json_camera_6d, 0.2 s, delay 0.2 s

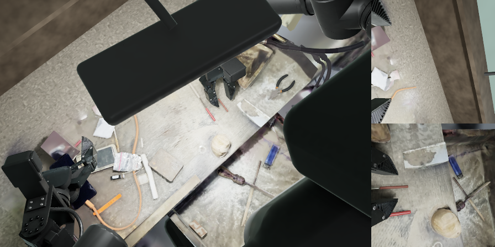R 106 -71 929, 25 63 74, -86 49 -13, 41. L -275 41 672, -23 -61 76, 96 -27 8, 108. Camera 906, 0 -27 -96
{"right": {"position": [0.106, -0.071, 0.929], "rotation": [0.438, 0.604, -0.666, -0.865, 0.486, -0.128], "gripper": 0.041}, "left": {"position": [-0.275, 0.041, 0.672], "rotation": [-0.155, -0.748, -0.645, 0.960, -0.267, 0.079], "gripper": 0.108}}

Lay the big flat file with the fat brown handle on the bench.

{"right": {"position": [0.084, -0.056, 0.889], "rotation": [0.198, 0.692, -0.695, -0.968, 0.248, -0.029], "gripper": 0.042}, "left": {"position": [-0.275, 0.041, 0.672], "rotation": [-0.155, -0.748, -0.645, 0.960, -0.267, 0.079], "gripper": 0.108}}
